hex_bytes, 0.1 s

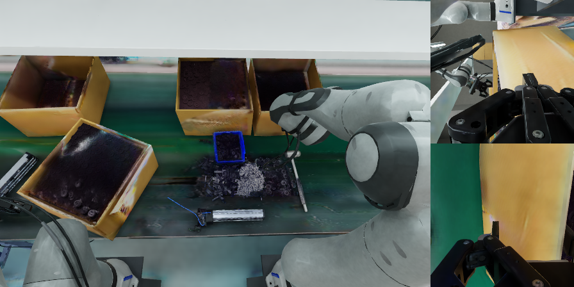R 337 810 592, -6 89 45, -5 -46 89, 65. L -577 803 208, 99 11 -11, -11 99 1, 0. Camera 942, 3 87 50, 100 -3 0

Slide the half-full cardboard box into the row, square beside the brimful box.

8007B680A81F8097F1448800800800800800800FFF
